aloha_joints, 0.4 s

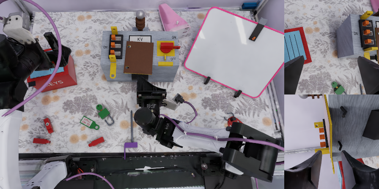R joints 65 99 46 33 66 108, 308 19 181, 99 -4 -14, -14 0 -99, 35. L joints 5 70 77 -35 17 -8, 361 290 318, 86 -21 -47, -9 -96 26, 88. Camera 22 27 893, 31 -1 -95, -3 -100 0
[0.096, 1.227, 1.335, -0.617, 0.295, -0.141, 1.00, 1.128, 1.734, 0.798, 0.584, 1.146, 1.892, 0.39]

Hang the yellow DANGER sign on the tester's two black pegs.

[0.096, 1.227, 1.335, -0.617, 0.295, -0.141, 1.00, 1.126, 1.838, 0.793, 0.877, 1.194, 1.737, 0.38]
